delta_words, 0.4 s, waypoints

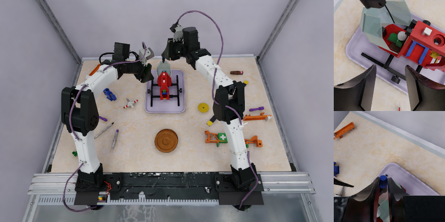R -28 664 710, -71 35 62, 71 35 62, 14. L -105 712 619, 73 54 42, 50 -1 -87, 48. Camera 855, -2 87 49, 100 2 0

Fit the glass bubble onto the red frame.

R right 3 up 6 near 2 tipaway 1 tipright 1 close 14 L open 1
